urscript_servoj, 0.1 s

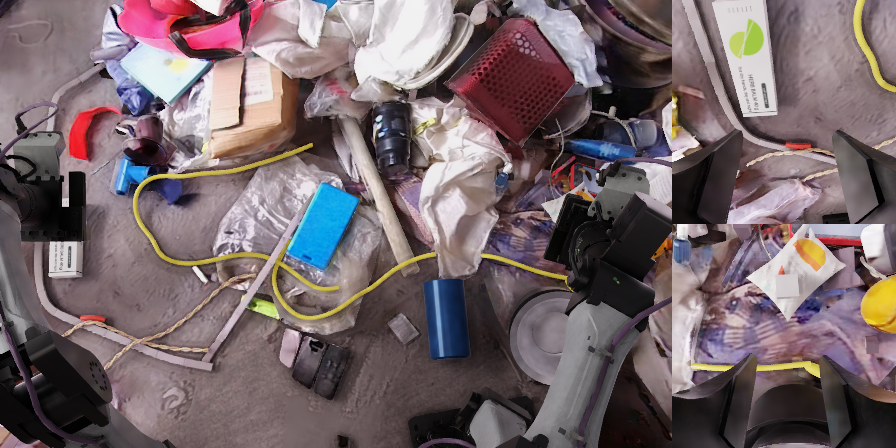R joints -42 69 53 -34 -9 -13, 242 -420 144, 58 -30 -75, -44 -90 2, 52. L joints 17 117 108 -67 8 27, 402 350 127, 27 -6 -96, -19 -98 1, 74. Camera 60 -18 1040, 29 -5 -96, -18 -98 0
servoj([-0.7276, 1.1957, 0.9254, -0.5962, -0.1599, -0.2273]) # right
rq_move(103) # right
servoj([0.3041, 2.0363, 1.8867, -1.1740, 0.1390, 0.4796]) # left
rq_move(39) # left

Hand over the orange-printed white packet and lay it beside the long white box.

servoj([-0.7447, 1.2220, 0.9384, -0.4619, -0.2587, -0.2253]) # right
rq_move(102) # right
rq_move(37) # left
